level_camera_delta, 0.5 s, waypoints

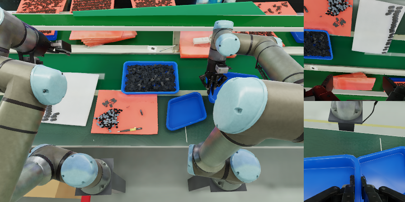R 285 790 477, -2 88 -48, -100 -5 -6, 13. L -344 507 468, -1 87 49, -100 2 -5, 87. Camera 943, 0 88 47, 100 0 0

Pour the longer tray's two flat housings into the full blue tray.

R600604430478509465488
